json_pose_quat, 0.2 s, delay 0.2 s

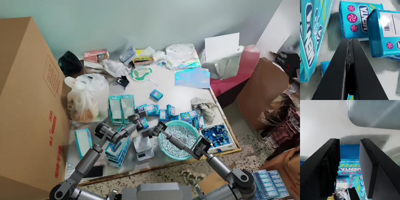R 520 29 57, 47 18 -86, -35 94 0, 23. L 655 87 84, 58 -7 -81, 22 -95 24, 0. Camera -106 41 1398, 57 -3 -82, -3 -100 1
{"right": {"position": [0.520, 0.029, 0.057], "rotation": [0.258, -0.172, 0.949, 0.047], "gripper": 0.023}, "left": {"position": [0.655, 0.087, 0.084], "rotation": [0.084, 0.942, 0.141, 0.294], "gripper": 0.000}}

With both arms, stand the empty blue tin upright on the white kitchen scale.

{"right": {"position": [0.530, 0.033, 0.042], "rotation": [0.257, -0.174, 0.949, 0.046], "gripper": 0.020}, "left": {"position": [0.655, 0.090, 0.059], "rotation": [0.080, 0.943, 0.141, 0.290]}}
